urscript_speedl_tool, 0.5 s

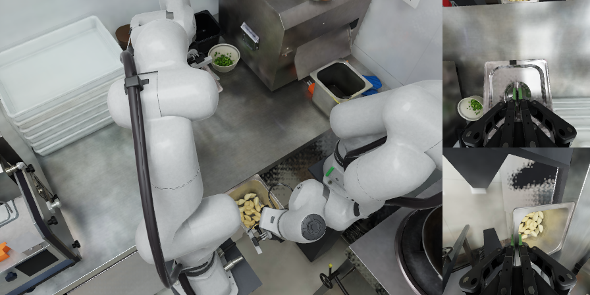R 156 1266 490, -25 89 38, -49 -45 74, 11. L -100 1028 924, 12 98 -14, -83 2 -56, 8. Camera 1233, 0 85 53, 100 0 0

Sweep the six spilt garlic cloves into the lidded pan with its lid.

speedl(in_tool([0.000, 0.000, 0.000, 0.00, 0.00, -0.01]), a=5) # right
rq_move(255) # right
speedl(in_tool([0.000, 0.000, 0.001, -0.01, 0.00, 0.01]), a=5) # left
rq_move(255) # left
